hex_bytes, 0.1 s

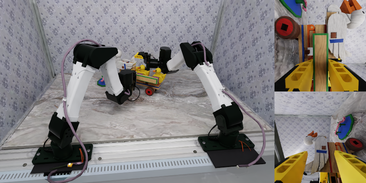R -8 363 982, -99 -2 10, -2 100 1, 66. L -32 404 879, 10 0 99, 0 -100 0, 31. Camera 510, 0 50 87, 100 0 0

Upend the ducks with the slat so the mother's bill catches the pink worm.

81B8047EA7F58048054BF800800800800800800FFF
